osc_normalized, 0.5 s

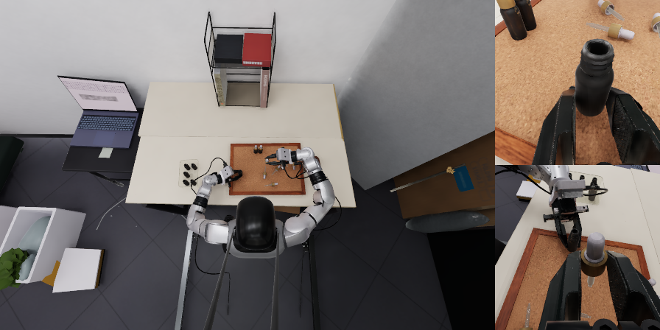R 316 -55 199, -1 92 -40, 98 9 17, 19. L 302 80 47, 37 -85 -39, -92 -40 -1, 22. Camera -28 23 1045, 36 2 -93, 1 -100 -1

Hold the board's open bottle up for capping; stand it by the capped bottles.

[-0.056, 0.121, 0.051, 0.041, 0.201, -0.044, 1.00, 0.012, -0.262, 0.239, -0.006, -0.002, -0.441, 1.00]
